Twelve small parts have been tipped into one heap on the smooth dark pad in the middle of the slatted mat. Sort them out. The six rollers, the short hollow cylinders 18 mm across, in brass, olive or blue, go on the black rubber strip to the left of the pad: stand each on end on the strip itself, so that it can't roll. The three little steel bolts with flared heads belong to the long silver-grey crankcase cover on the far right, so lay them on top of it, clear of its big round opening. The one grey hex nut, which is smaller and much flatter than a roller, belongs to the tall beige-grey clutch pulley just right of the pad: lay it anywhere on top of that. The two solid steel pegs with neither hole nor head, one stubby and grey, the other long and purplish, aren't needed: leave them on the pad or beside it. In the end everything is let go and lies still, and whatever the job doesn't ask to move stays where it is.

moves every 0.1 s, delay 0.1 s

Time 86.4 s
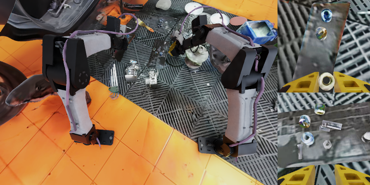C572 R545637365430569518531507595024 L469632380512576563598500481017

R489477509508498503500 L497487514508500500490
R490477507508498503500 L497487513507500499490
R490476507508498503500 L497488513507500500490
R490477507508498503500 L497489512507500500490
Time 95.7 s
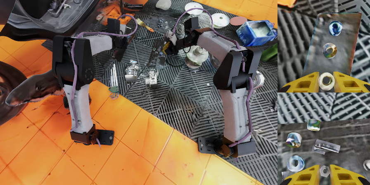C572 R536640370428566523530500595012 L468637388512572568598501482017

R498500497
R498501497
R498500497
R498500497
R498500497 L499502499
R498500497
R498492498501499500490 L499501499500500500514
R498483499502499501490 L499501499500500500511
R499469501505500501490 L499501499500500500509
R499454502507500501490 L499501498
R500450503508500502490 L499501498
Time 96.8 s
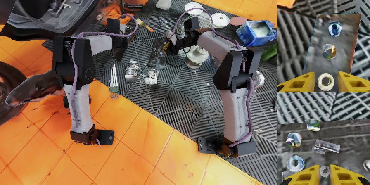C572 R536640370428566523530500595012 L468637388513572568598500481028

R511437502508504502490 L499491499501500500500
R525423503509508502490 L499481501503500499500
R526424508510508502490 L500481501503500499500
R519430514513506502490 L500482500503500499500
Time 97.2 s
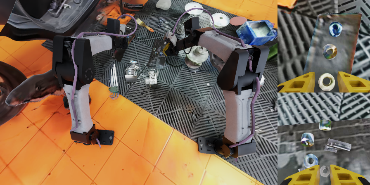C572 R536636366429567522531502595012 L468637388513572569598500482027

R529439512511508502490 L505467501505500499500
R538447504507511501490 L510453502507499498500
R543447501506512501490 L513445502509499498500
R545440502508514501490 L526443499507496498500
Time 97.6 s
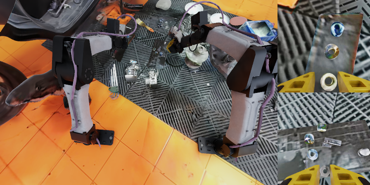C572 R542630365431567526537502593012 L468636388512572569598500482027

R544436502511514501490 L538444496506494497500
R542438498511514501490 L550450492503492497500
R541442495510514501490 L552458486501491497500
R541446494510514501490 L546464483500489498500
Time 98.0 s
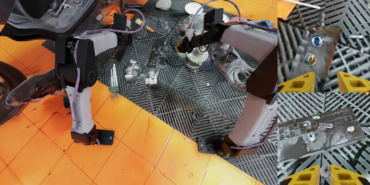C572 R552623361435568533548503588012 L479629387510570570599501485027

R542450492509514501490 L539472482499487498500
R533454498510511501490 L522478486499489499500
R532456496510511501490 L521482485499489499500
R532458492510511500490 L525487481499489500500
